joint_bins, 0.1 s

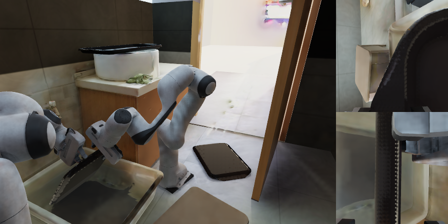R joints -26 -39 20 -160 -33 134 43, 221 -92 341, 63 -5 -78, 78 -4 63, 59. L joints 22 12 11 -107 -37 74 -80, 238 -15 340, -83 1 -55, 55 -3 -83, 32. Camera -418 477 864, 40 -83 -38, -90 -44 0

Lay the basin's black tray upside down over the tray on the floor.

127 130 128 128 126 130 129 197 127 128 129 128 128 128 128 86
